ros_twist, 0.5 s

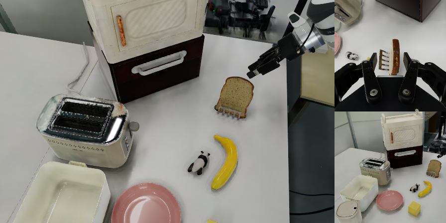R 435 -391 174, 65 26 -71, -5 -92 -38, 58. Camera 512 283 820, 18 -55 -82, -95 -30 0

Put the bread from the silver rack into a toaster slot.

twist: {linear: {x: -0.001, y: 0.000, z: -0.001}, angular: {x: 0.00, y: 0.00, z: 0.00}}
gripper: {position: 0.058}
